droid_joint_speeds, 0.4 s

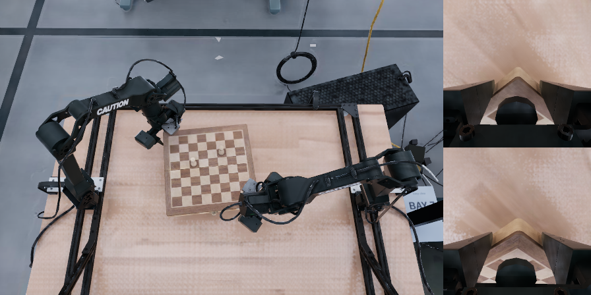R joints 9 102 71 -44 15 44, -19 -85 94, 21 27 -94, -81 59 -1, 60. L joints 46 103 74 -60 14 85, 207 202 94, -15 -18 -97, 79 -61 -1, 60. Camera -246 17 1069, 39 0 -92, 0 -100 0

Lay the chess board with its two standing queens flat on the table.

[0.27, -0.34, -0.39, 0.05, 0.02, 0.07, 0.31, -0.46, -0.20, -0.25, 0.20, -0.05, -0.67, 0.31]
